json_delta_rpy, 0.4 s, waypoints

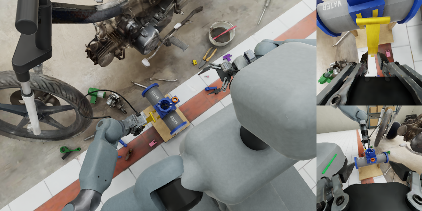R 258 -139 302, 15 92 -35, 99 -16 -1, 100. L 277 175 150, 1 -45 -89, -100 8 -5, 24. Camera 48 229 1376, 21 -13 -97, -53 -84 0

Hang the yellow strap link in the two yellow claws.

{"right": {"position": {"x": -0.3, "y": 0.1, "z": 0.1}, "rotation": {"roll": 0.0, "pitch": 0.0, "yaw": 0.1}, "grip": 1.00}, "left": {"position": {"x": 1.4, "y": -12.7, "z": 0.0}, "rotation": {"roll": -3.4, "pitch": 4.5, "yaw": 7.6}, "grip": 0.00}}
